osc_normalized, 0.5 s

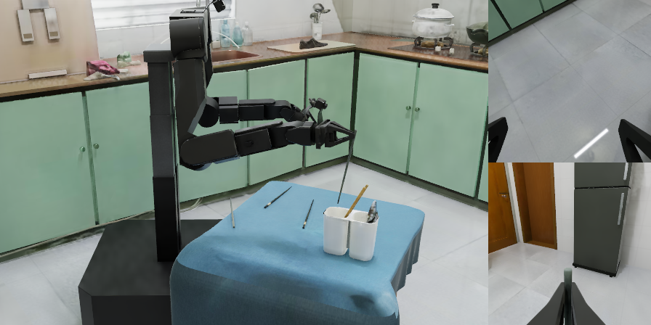R 595 -452 362, 89 -44 8, -44 -90 -1, 5. L 604 268 160, 82 9 -56, 0 -99 -15, 99. Base. Camera 260 -2027 856, 2 94 -34, 100 -2 0

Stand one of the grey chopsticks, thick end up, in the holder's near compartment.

[-0.048, -0.074, -0.194, -0.045, -0.058, 0.030, 1.00, 0.000, 0.000, 0.000, 0.000, 0.000, 0.000, -0.98, 0.000, 0.000, 0.000]
